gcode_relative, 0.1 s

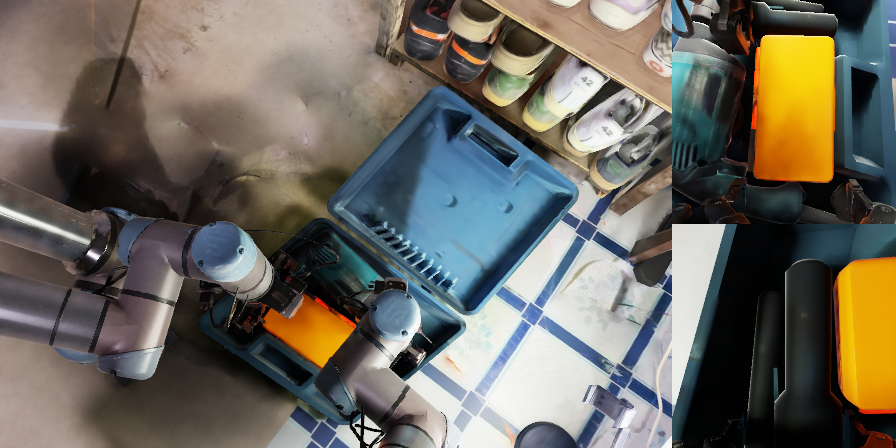R 363 -122 24, 1 -9 -100, -11 99 -9, 81. L 256 83 132, 3 -13 -99, -98 -18 -1, 81. Camera 232 -101 1129, 20 20 -96, 70 -71 0

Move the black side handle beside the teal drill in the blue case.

T1 G91 G1 X-0.1 Y0.1 Z21.5
T2 G91 G1 X0.0 Y0.0 Z0.0 A0.0 B0.0 C0.0 S87.6
